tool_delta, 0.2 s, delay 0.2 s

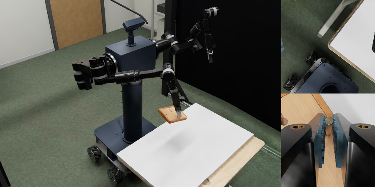R 239 1072 1343, 26 96 4, 9 2 -100, 7. L 521 964 1841, 18 95 -25, -13 -23 -96, 84. Base. Camera 1317, 0 56 83, 100 0 0

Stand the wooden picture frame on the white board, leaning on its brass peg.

R521488484505505490493 L500500500 B500500500
